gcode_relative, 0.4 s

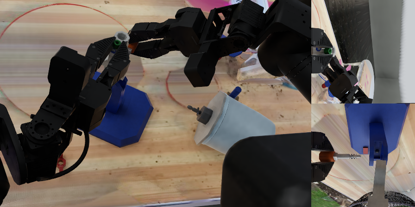R 571 -5 113, 36 62 -70, 35 61 71, 21. L 465 63 236, 84 -50 -23, -51 -86 0, 13. Camera 4 201 850, 48 -26 -84, -16 -96 21

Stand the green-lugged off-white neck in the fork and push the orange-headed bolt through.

T1 G91 G1 X0.0 Y0.0 Z0.0 A0.0 B0.0 C0.0 S9.8
T2 G91 G1 X-0.7 Y0.1 Z-4.2 A0.0 B0.0 C0.0 S0.0
